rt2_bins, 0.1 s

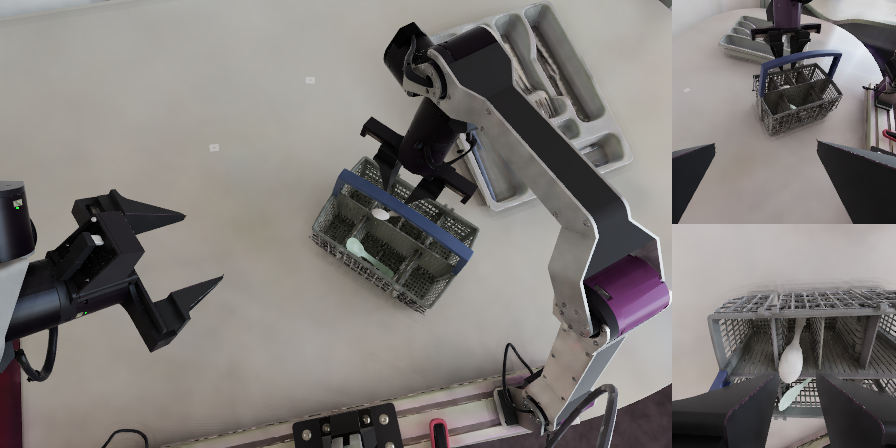R 334 -141 164, -21 23 -95, -73 -68 0, 30. L 273 125 293, 28 -65 -70, -92 -40 1, 87. Camera 151 -11 761, 25 -5 -97, -19 -98 0

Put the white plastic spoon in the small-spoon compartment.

0 128 128 128 128 128 128 165 128 128 128 128 128 128 0
